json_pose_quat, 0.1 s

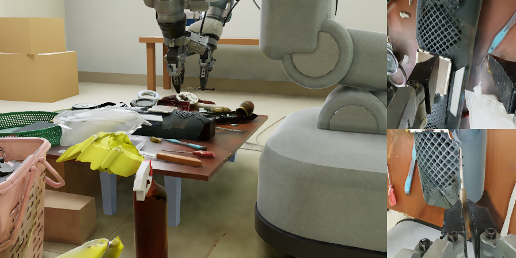R 272 -118 131, -5 47 -88, 9 -88 -47, 6. L 281 38 158, 7 -43 -90, -16 89 -43, 43. Camera -143 1069 318, 34 -91 -24, -94 -35 0
{"right": {"position": [0.272, -0.118, 0.131], "rotation": [0.244, -0.968, -0.051, 0.014], "gripper": 0.006}, "left": {"position": [0.281, 0.038, 0.158], "rotation": [0.015, -0.087, 0.971, -0.221], "gripper": 0.043}}

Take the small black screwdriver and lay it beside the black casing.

{"right": {"position": [0.250, -0.132, 0.117], "rotation": [0.199, -0.979, -0.037, 0.010], "gripper": 0.000}, "left": {"position": [0.293, 0.068, 0.155], "rotation": [0.016, -0.087, 0.981, -0.174], "gripper": 0.054}}
